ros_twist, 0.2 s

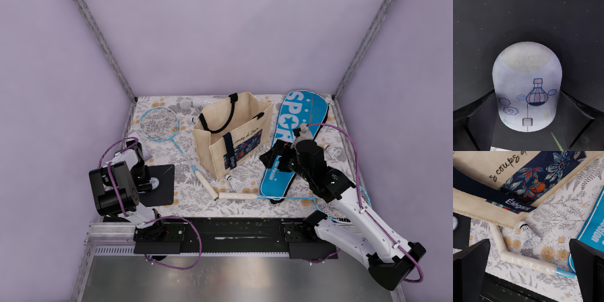R 223 -142 251, 77 43 -48, 15 -84 -52, 83. L 208 398 24, -15 29 -94, 93 37 -3, 59. Camera -174 3 976, 51 3 -86, 1 -100 -3

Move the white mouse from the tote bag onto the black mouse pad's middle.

right_twist: {linear: {x: 0.000, y: 0.000, z: 0.000}, angular: {x: 0.00, y: 0.00, z: 0.00}}
right_gripper: {position: 0.083}
left_twist: {linear: {x: -0.009, y: -0.002, z: 0.002}, angular: {x: 0.00, y: 0.00, z: 0.00}}
left_gripper: {position: 0.018}
